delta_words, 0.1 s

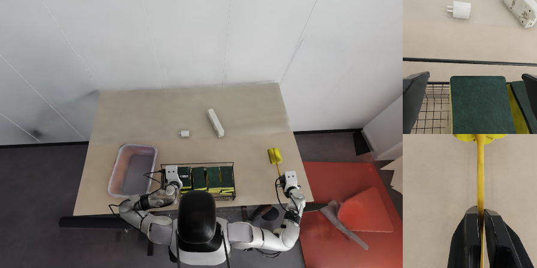R 383 1057 353, -9 67 74, 99 -3 15, 5. L -118 960 371, 12 49 87, 99 -16 -4, 79. Camera 1110, -2 86 50, 100 2 0

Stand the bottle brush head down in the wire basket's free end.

R left 12 up 25 away 11 tipaway 5 ccw 6 tipright 3 close 5 L left 19 up 21 away 19 tipaway 7 ccw 1 open 1
